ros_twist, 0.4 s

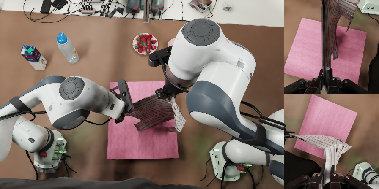R 114 -113 624, -1 0 -100, 46 -89 -1, 12. L 101 66 454, 12 -33 -94, -95 -33 -1, 13. Camera -143 -15 1289, 36 1 -93, 6 -100 2

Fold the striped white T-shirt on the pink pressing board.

right_twist: {linear: {x: 0.000, y: 0.000, z: 0.000}, angular: {x: 0.00, y: 0.00, z: 0.00}}
right_gripper: {position: 0.000}
left_twist: {linear: {x: 0.001, y: 0.001, z: -0.001}, angular: {x: -0.01, y: 0.00, z: 0.01}}
left_gripper: {position: 0.000}
